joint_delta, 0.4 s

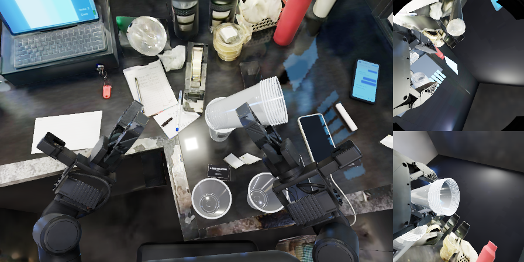R joints 27 -2 -7 -141 -66 31 19, 408 -87 269, 76 57 30, 56 -35 -75, 76. L joints 20 2 15 -130 63 38 -37, 412 127 240, 70 -61 38, -64 -29 71, 91. Camera 154 10 747, 37 0 -93, 1 -100 0

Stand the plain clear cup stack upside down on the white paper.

R436509737539459276350487 L483495302597564319433501
